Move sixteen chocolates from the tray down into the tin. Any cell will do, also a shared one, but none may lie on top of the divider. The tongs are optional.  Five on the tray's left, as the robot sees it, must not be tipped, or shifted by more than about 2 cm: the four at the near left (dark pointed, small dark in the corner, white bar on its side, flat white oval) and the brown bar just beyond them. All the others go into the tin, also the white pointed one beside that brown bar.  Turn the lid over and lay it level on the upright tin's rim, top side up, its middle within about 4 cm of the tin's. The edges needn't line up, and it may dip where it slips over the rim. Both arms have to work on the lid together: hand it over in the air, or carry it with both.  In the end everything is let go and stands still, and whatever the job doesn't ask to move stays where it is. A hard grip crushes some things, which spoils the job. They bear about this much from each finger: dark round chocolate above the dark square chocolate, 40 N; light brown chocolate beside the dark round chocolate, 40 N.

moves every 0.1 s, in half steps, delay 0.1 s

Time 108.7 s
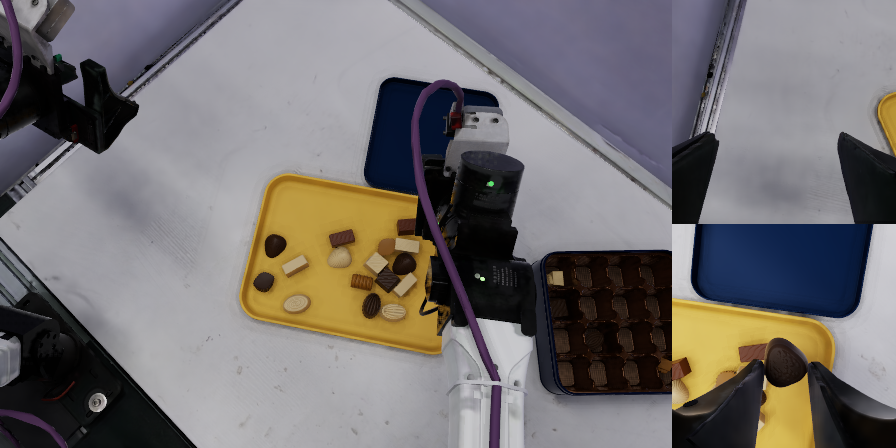C574 R535666306505572569600500493031 L431636334545552573586499448087

R588426465511514498500
R590424468514514498500
R589424470516514496500
R589434467514514498500
R588438468513514496500
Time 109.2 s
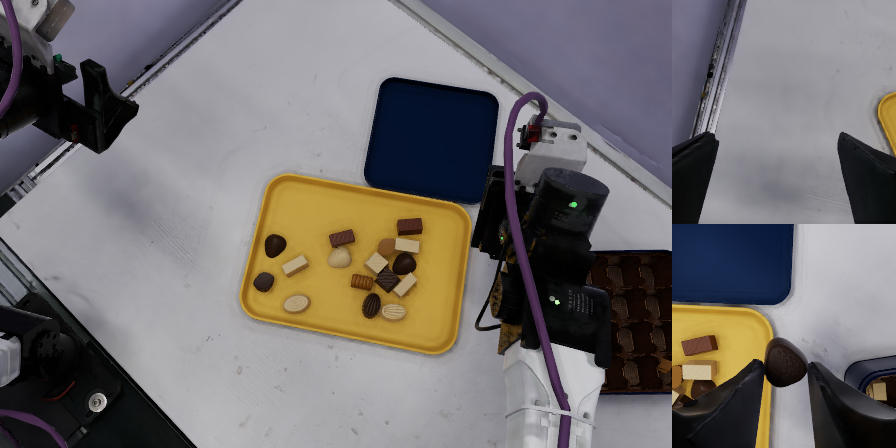C574 R552663300512571569599500483031 L431636334545552573586499448087

R586444469514514495500
R586446469514514495500
R586450469514512495500
R587448471514512495500
R590450471516512494500
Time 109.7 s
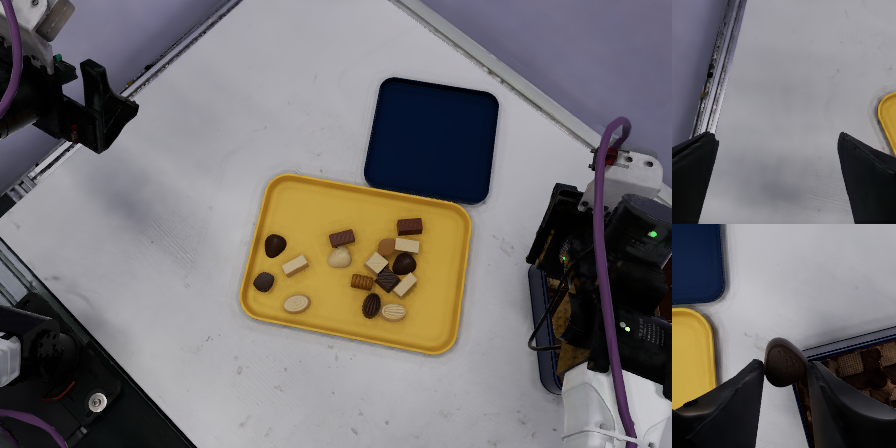C574 R569663294519570569596500474031 L431636334545552573586499448087

R589456470514512495500
R587462471513510496500
R586462472512510495500
R579476476512508495500
R571490483512508495500
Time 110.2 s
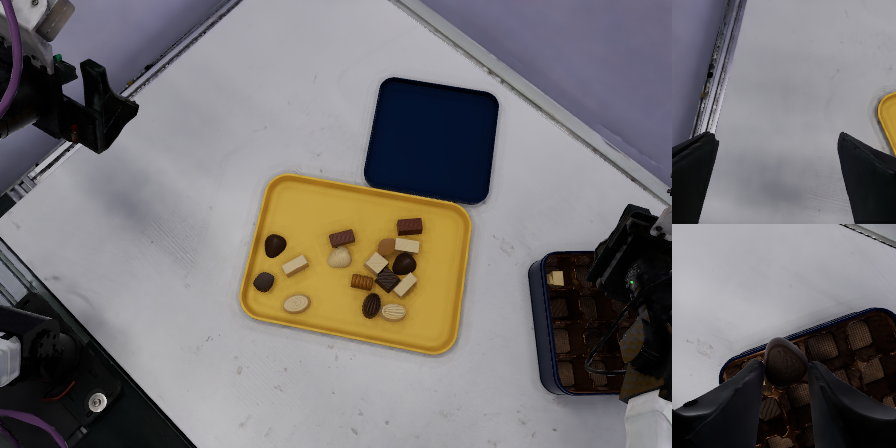C574 R586663288525568569594500465031 L431636334545552573586499448087

R548492493509504495500
R533512497506502497500
R520532498
R514532498
R513536493
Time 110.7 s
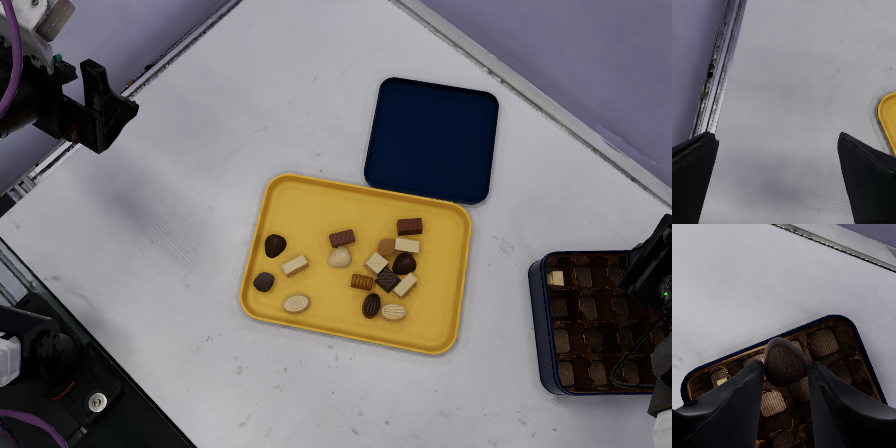C574 R594663287529564571593500463031 L431636334545552573586499448087

R514530495
R513520496
R511518498
R509518498
R507518496
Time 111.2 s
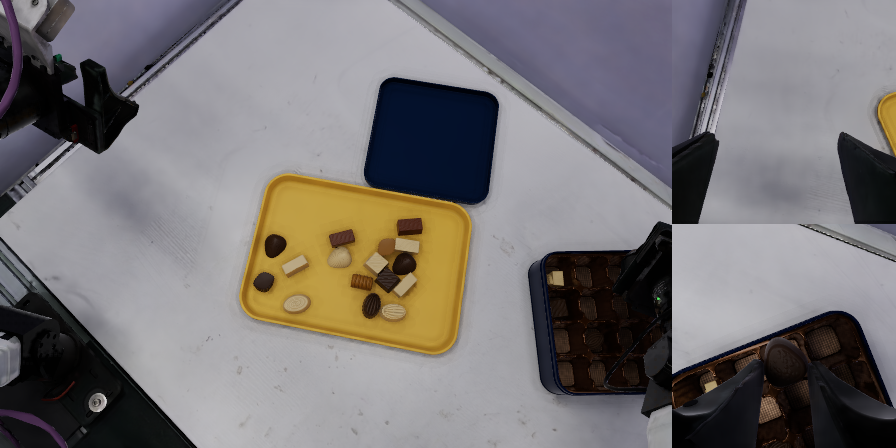C574 R595668286528564571593500463031 L431636334545552573586499448087

R507518496
R507518496
R507516496
R507518496
R507512496
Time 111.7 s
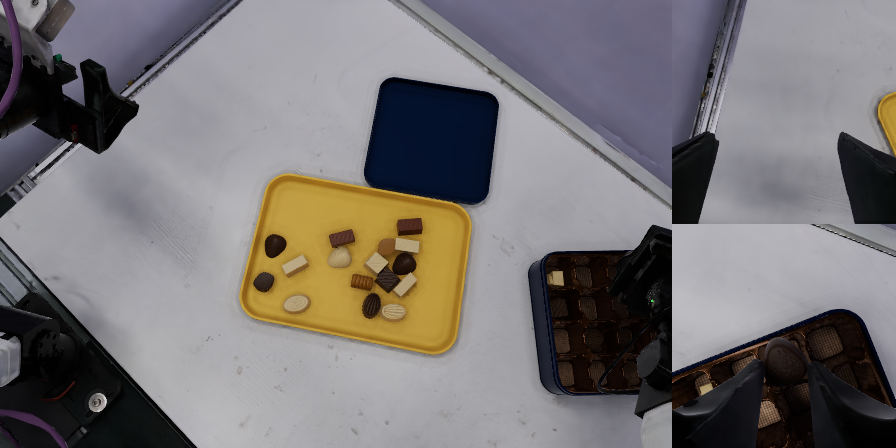C574 R595671286528564571593500463031 L431636334545552573586499448087

R509510495
R507506493
R507504493
R506506495
R506504495
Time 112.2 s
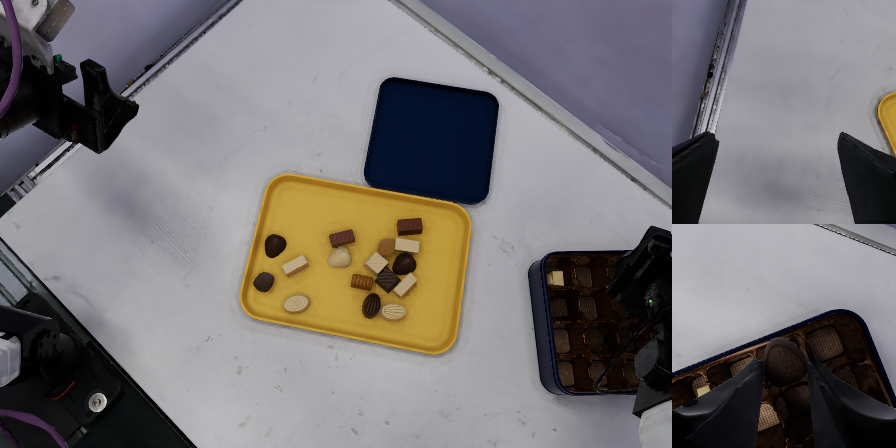C574 R595672287528564571593500463031 L431636334545552573586499448087

R506504495
R506504495
R506504495
R506504495
R506504495
R504502496
R501500499
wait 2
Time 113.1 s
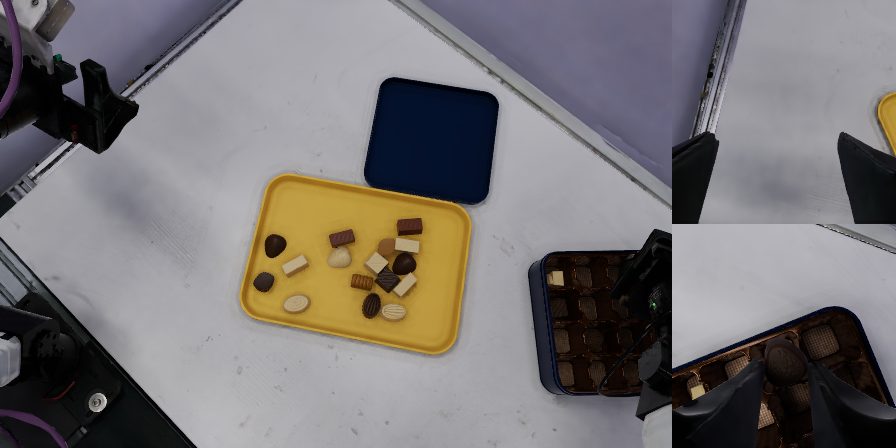C574 R596673286529564571593500463031 L431636334545552573586499448087

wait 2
R496504498
R493508498
R494512497
R494508500
R497502503
R498504504
R498502504
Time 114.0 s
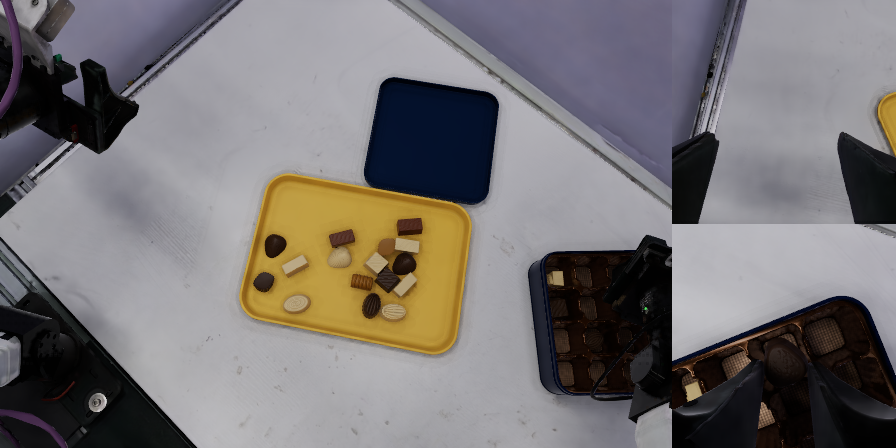C574 R596676285528565571593500463031 L431636334545552573586499448087

R498504504
R498504504
R498504504
R498502504
R497502503
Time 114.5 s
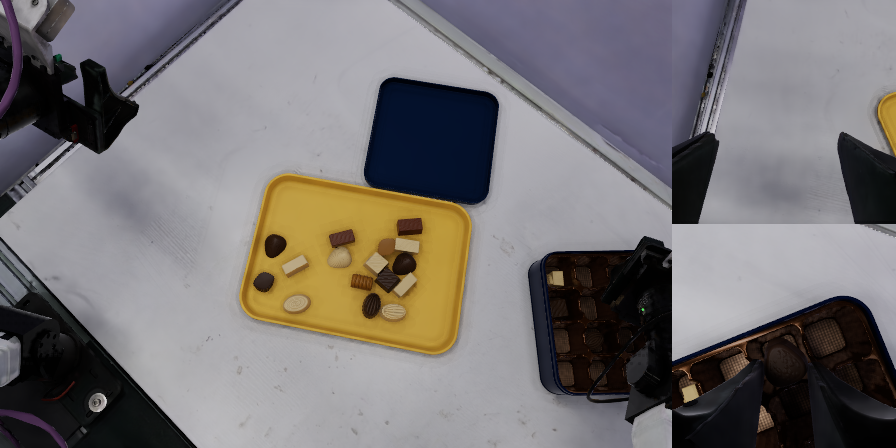C574 R596677285529564571593500463031 L431636334545552573586499448087

R497502503
R496502501
R496502501
hold
hold
hold
